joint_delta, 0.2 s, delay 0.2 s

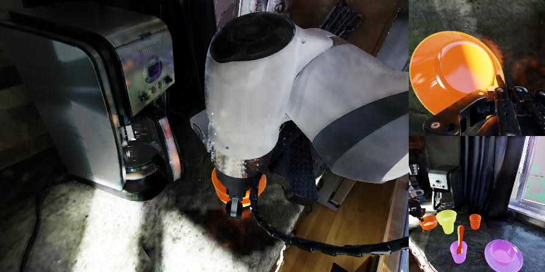R joints -10 8 51 -135 -29 132 31, 392 285 47, 9 -23 -97, -50 83 -24, 4. Camera 258 540 422, 52 -60 -61, -75 -67 2

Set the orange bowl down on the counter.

R505506495496481519520496
